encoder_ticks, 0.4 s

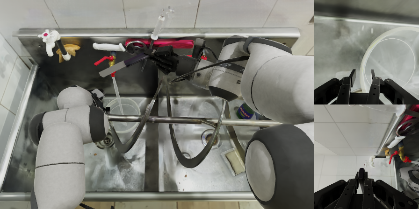R joints -11 8 13 -135 111 107 -57, 585 25 655, 43 90 0, 0 0 -100, 15. L joints 7 83 4 -73 -44 154 47, 640 306 47, 11 -23 -97, -3 -97 23, 39. Camera 73 3 1250, 47 -1 -88, -1 -100 0
1920,2142,2193,512,3309,3260,1394,15,2131,2997,2091,1223,1550,3796,2588,39

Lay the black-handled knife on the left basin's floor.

1920,2142,2193,512,3309,3260,1396,0,2128,2970,2097,1192,1548,3797,2589,40
